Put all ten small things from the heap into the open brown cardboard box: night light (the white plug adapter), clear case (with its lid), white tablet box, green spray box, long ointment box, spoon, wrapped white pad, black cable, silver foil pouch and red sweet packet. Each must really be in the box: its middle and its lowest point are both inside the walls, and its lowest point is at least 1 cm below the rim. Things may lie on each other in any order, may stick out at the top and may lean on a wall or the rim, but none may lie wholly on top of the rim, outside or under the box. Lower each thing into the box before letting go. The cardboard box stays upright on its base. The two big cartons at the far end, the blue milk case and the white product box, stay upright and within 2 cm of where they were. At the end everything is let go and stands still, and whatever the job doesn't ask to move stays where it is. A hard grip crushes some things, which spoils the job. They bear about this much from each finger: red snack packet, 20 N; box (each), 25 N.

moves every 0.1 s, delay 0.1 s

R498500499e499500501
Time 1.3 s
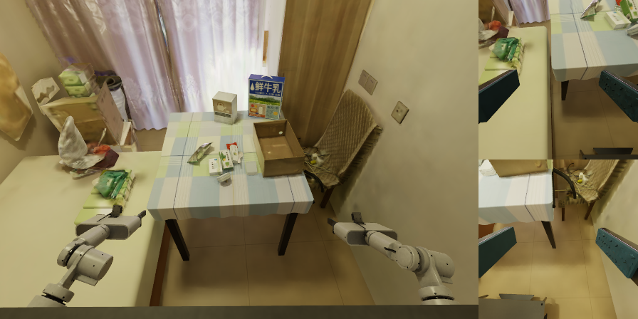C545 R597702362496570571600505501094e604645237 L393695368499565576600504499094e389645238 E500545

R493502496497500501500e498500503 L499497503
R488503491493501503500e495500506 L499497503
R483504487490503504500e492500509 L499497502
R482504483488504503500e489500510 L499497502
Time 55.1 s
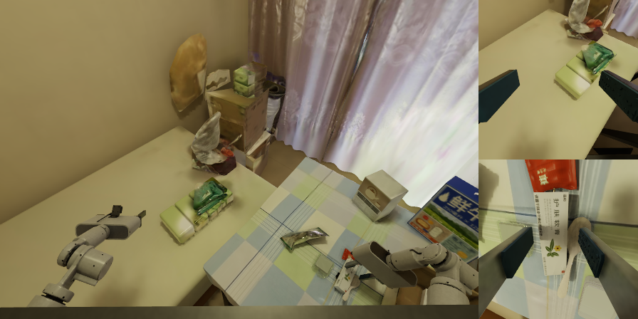C544 R606717332476595519575530441052e598633255 L394684373498565576600504500094e392633243 E500545

R499504501
R499503501
R499503501
R499503501
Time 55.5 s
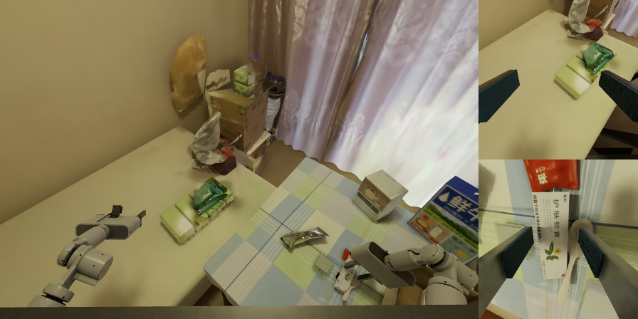C544 R606719332476595519575530441052e598633256 L394684373498565576600504500094e392633243 E500545

R499502500
R499502500
R499502501
R499502501
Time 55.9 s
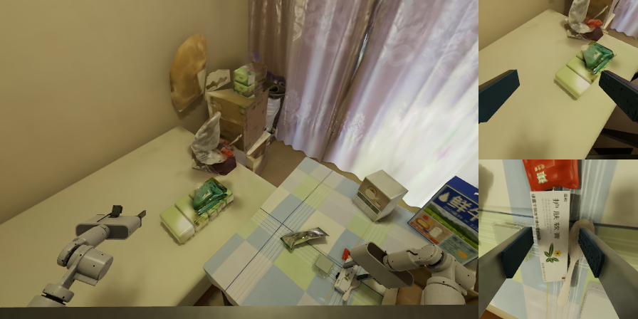C544 R606720333476595519575530441052e598633256 L394684373498565576600504500094e392633243 E500545

R500502500
R499502500
R499502500
R499502500
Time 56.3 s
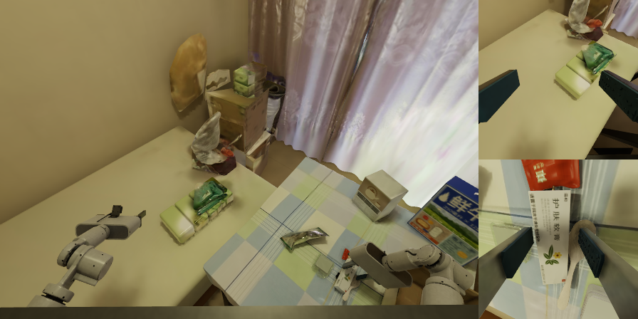C544 R605721333476595519575530441052e597633256 L394684373498565576600504500094e392633243 E500545

R499502501
R499502501
hold
hold
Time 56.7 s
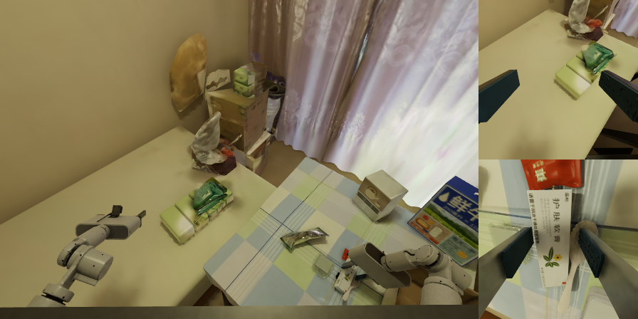C544 R605722333476595519575530441052e597633257 L394684373498565576600504500094e392633243 E500545

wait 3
R500500500500501500495
R500500500500501500495
R500499500500500500493
R500499500500500500493
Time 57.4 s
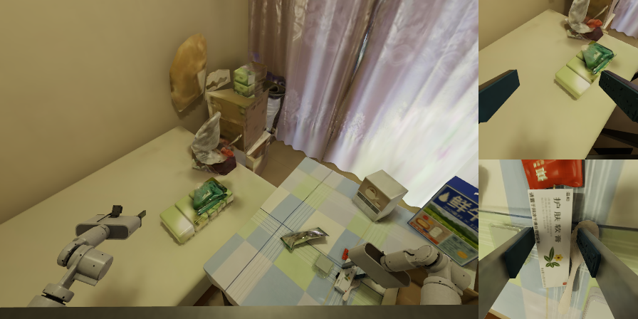C544 R605722333476595519575530441047e597633257 L394684373498565576600504500094e392633243 E500545

R500500500500500500493
R500500500500500500493
R500499500500500500493
R500499500500500500493
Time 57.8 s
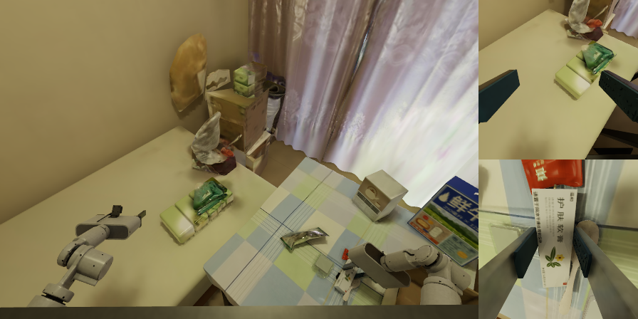C544 R605722333476595519575530441037e597633257 L394684373498565576600504500094e392633243 E500545

R500500500500500500493
R500500500500500500493
R500499500500500500493
R500499500500500500495
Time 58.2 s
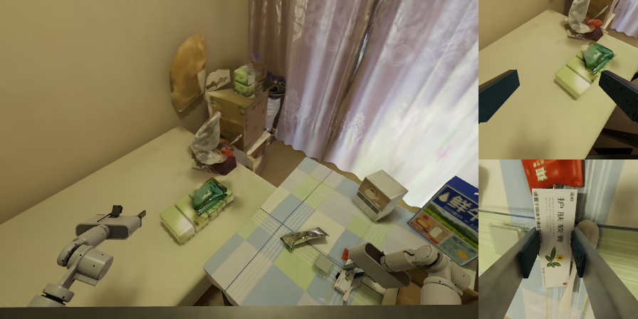C544 R605722333476595519575530441032e597633257 L394684373498565576600504500094e392633243 E500545

R500500500500500500495
R499494502500500500507
R497488503
R497486504
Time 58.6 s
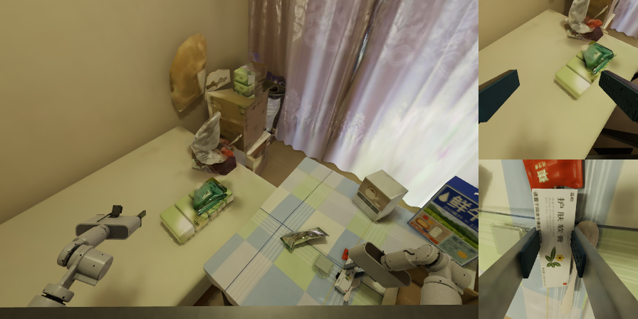C544 R605721334477595519575530441032e597633257 L394684373498565576600504500094e392633243 E500545

R497486504
R496486504
R497490503
R499496501
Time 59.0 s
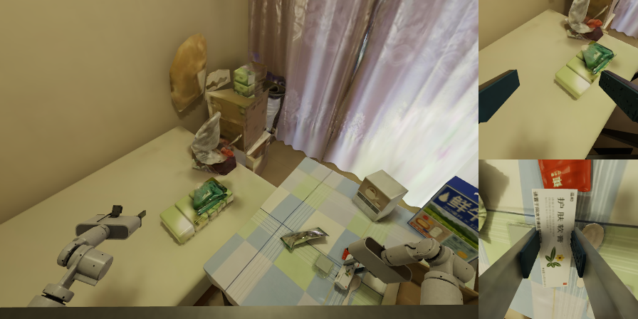C544 R603715335477595519575530441032e596633258 L394684373498565576600504500094e392633243 E500545

hold
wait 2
R509493503501498499500e504499501
R532474509504494495500e516499505
R557450515507488490500e530498508
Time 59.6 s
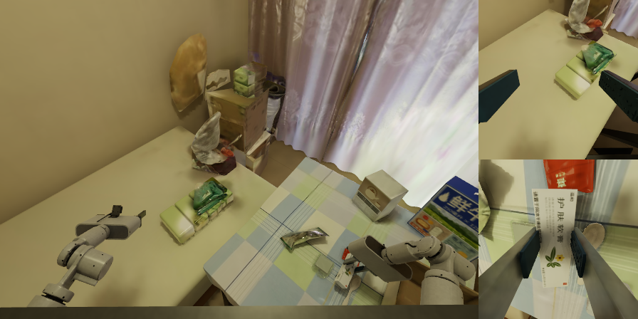C544 R605712336477595519577530443032e598633259 L394684373498565576600504500094e392633243 E500545

R573430515508483485500e541495512
R576417511508480482500e547491514
R571413504507479480500e548488514
R558420498505481481500e544486512
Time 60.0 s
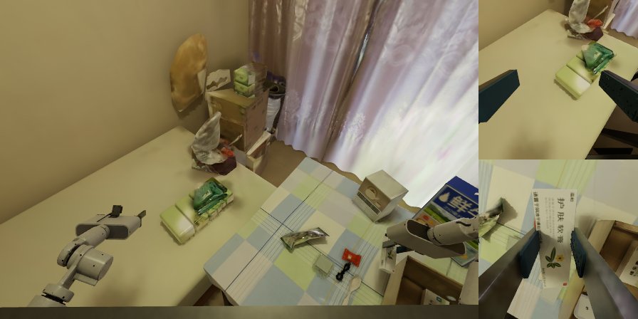C544 R634682342492596527594516469032e613630263 L394684373498565576600504500094e392633243 E500545

R542437494503485484500e535487509
R524461495502491490500e521491505
R509484498501497496500e508496502
R502496499
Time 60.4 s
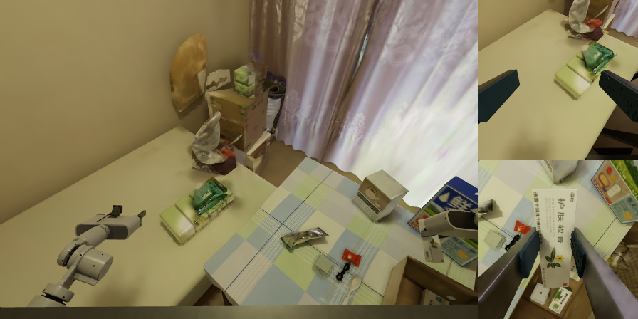C544 R650660341506595531599498487032e626626267 L395684373498565576600504500094e392633243 E500545

hold
hold
hold
R501513492498503502500e495503495
R503548467493512506500e479513477
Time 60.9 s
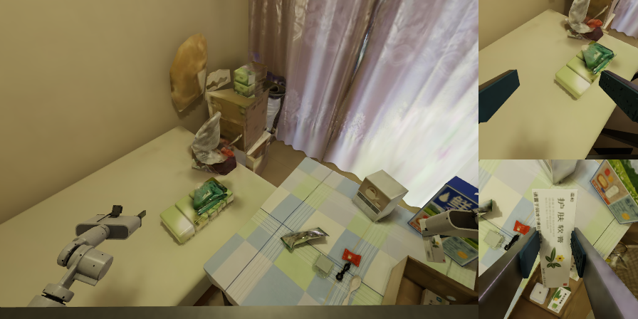C544 R650661340506595531599498487032e625627265 L394684373498565576600504500094e392633243 E500545

R503587429487522508500e460521456
R499609389481528508500e448521440
R497567424487517505500e468510462
R493559413486516504500e470505464
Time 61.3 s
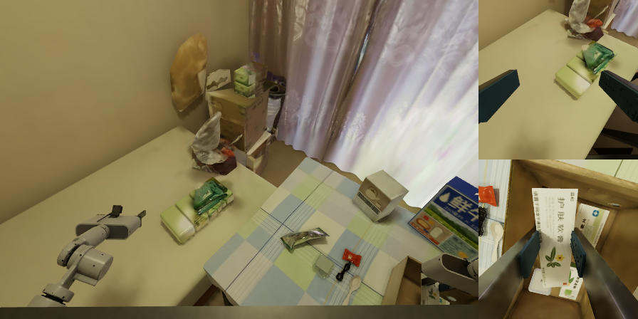C544 R652694309503599511591502458032e611634248 L395684373498565576600504500094e392633243 E500545

R490567386482520503500e462503456
R486550400484515503500e469500464
R493518459493506501500e488499485
R499503493
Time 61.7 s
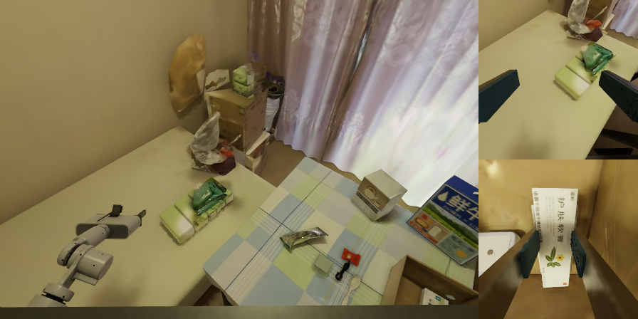C544 R648715273499600490580495440032e600635235 L395684373498565576600504500094e392633243 E500545

hold
hold
hold
R500500499500500500514
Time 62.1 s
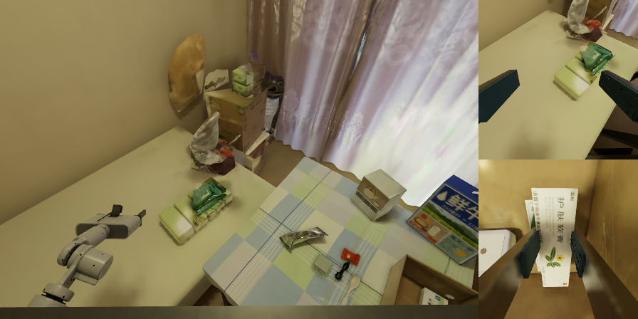C544 R648715273499599490579495439031e599635235 L395684373498565576600504500094e392633243 E500545

R500501500500500500514
R500495500500500500507
R500488500e512498486
R500489500e515497484
